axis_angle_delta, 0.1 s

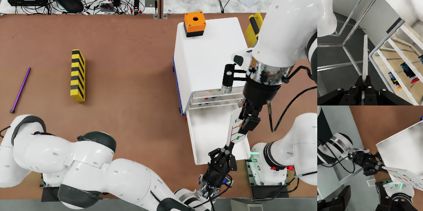R 51 -231 487, -42 1 -91, 86 -31 -40, 54. L 23 -262 275, 83 -44 34, 55 56 -62, 7. Camera -98 20 1039, 36 0 -93, -1 -100 -1

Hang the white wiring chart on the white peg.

right position: 3.1 0.9 2.6; rotation: -0.44 0.06 -0.90 24.1; gripper: 5.4
left position: 2.3 -0.2 5.0; rotation: 0.58 -0.77 0.26 9.9; gripper: 0.0
